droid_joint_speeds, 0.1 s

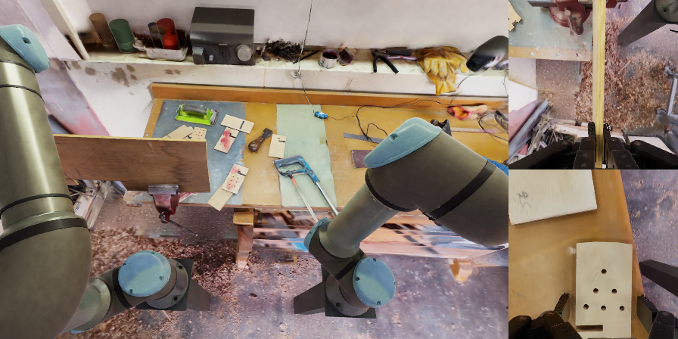R joints 43 -83 137 -145 -90 -125, 354 -493 11, 0 0 -100, -98 21 0, 73. L joints 119 -102 89 -79 -87 -63, 284 628 416, 0 6 -100, -100 -4 0, 8. Camera -111 29 963, 51 -1 -86, 3 -100 3

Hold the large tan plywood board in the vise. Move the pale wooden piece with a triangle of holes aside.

[0.07, -0.41, -0.13, 0.57, 0.00, 0.15, 0.16, 0.00, 0.00, 0.00, 0.00, 0.00, 0.00, 1.00]
